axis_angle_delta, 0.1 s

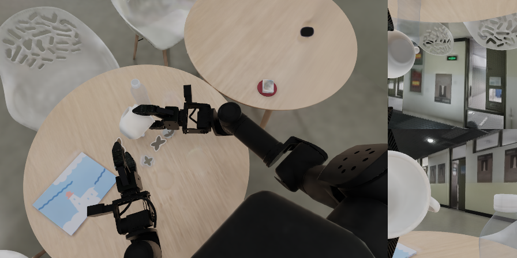R 564 -64 221, 69 72 -6, -3 -6 -100, 88. L 501 14 248, 91 -41 -3, 4 1 100, 95. Camera 161 1 950, 29 -25 -92, -65 -76 0

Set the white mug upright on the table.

right position: -2.2 -0.2 -2.2; rotation: -0.96 -0.24 0.11 13.0; gripper: 7.0
left position: 0.7 6.9 3.0; rotation: 0.02 0.77 0.64 0.5
